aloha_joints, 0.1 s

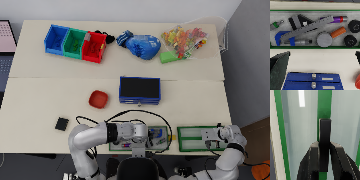R joints -65 -86 99 45 28 -40 59, 228 -350 38, 2 18 -98, 100 6 3, 12. L joints -134 41 -101 -18 -31 -7 -71, 188 -2 167, 1 -1 -100, -4 100 -1, 81. Camera 63 20 1018, 37 0 -93, 3 -100 2
[-2.347, 0.710, -1.757, -0.313, -0.537, -0.114, -1.245, 0.99, -1.140, -1.495, 1.731, 0.783, 0.497, -0.703, 1.037, 0.15]

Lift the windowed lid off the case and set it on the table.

[-2.350, 0.710, -1.759, -0.312, -0.538, -0.115, -1.244, 0.98, -1.129, -1.495, 1.734, 0.790, 0.500, -0.691, 1.023, 0.00]
